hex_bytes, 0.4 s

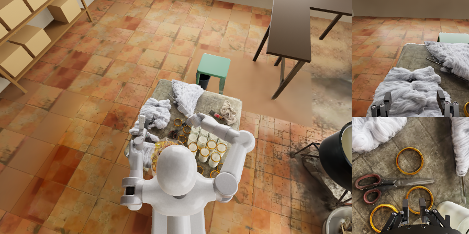R 58 1310 671, -26 88 39, 78 -5 62, 17. L -223 1212 676, 14 24 96, 99 -2 -14, 71. Camera 1454, -1 87 49, 100 1 0

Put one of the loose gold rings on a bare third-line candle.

8657D9A1677D8898BAC61800800800800800800000
